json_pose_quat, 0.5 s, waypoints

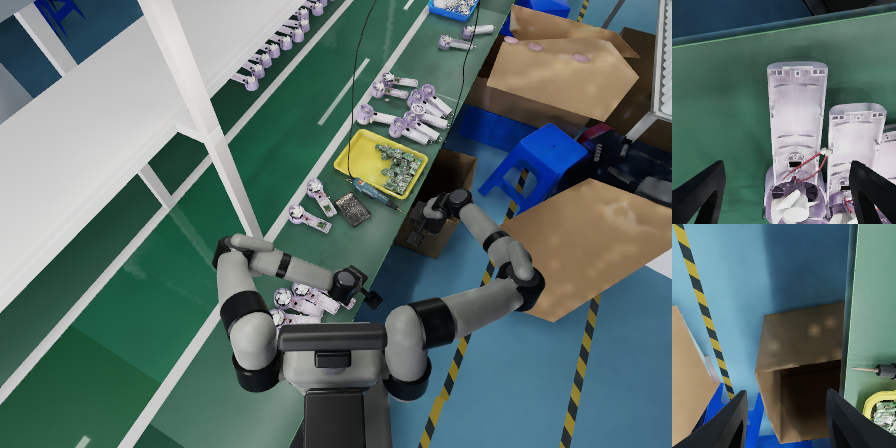R 438 -300 185, 8 -5 -100, 56 83 1, 42. L 259 -43 96, 6 9 -99, -79 61 0, 67. Camera -134 -6 1245, 49 -1 -87, -2 -100 0
{"right": {"position": [0.438, -0.300, 0.185], "rotation": [0.046, 0.291, 0.955, -0.011], "gripper": 0.042}, "left": {"position": [0.259, -0.043, 0.096], "rotation": [0.047, -0.442, 0.895, 0.025], "gripper": 0.067}}

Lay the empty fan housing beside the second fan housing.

{"right": {"gripper": 0.043}, "left": {"position": [0.241, -0.046, 0.071], "rotation": [0.047, -0.436, 0.898, 0.024]}}
